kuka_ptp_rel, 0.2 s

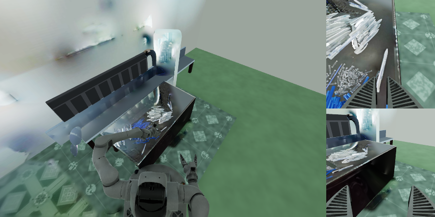R joints -128 6 8 -163 2 -17 9, 337 -257 165, 93 1 -38, 1 -100 1, 119. L joints -25 45 96 -104 -102 30 35, 620 17 55, 55 -33 -77, -50 -86 1, 20. Camera -119 -40 1316, 64 2 -76, 6 -100 2

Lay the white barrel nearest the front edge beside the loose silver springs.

L: PTP_REL {A1 -1.28, A2 1.96, A3 -0.63, A4 -3.03, A5 -1.82, A6 1.05, A7 1.49}
L: GRIP(21.5)
